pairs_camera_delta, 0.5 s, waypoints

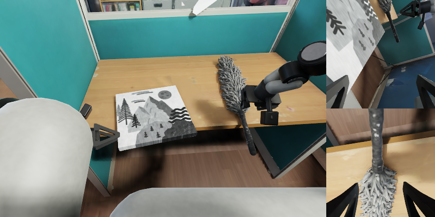R 326 -5 602, 2 47 88, -100 -6 5, 59. L -158 93 530, 94 0 34, 33 -29 -90, 90. Base. Camera 534, 0 -69 -72

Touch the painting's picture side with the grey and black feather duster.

R: position x=+0 y=+2 z=+0 rotation rx=-0.2 ry=-0.1 rz=-0.1 grip=+1 | L: position x=-12 y=+28 z=+40 rotation rx=-13.6 ry=+1.8 rz=-25.3 grip=+1
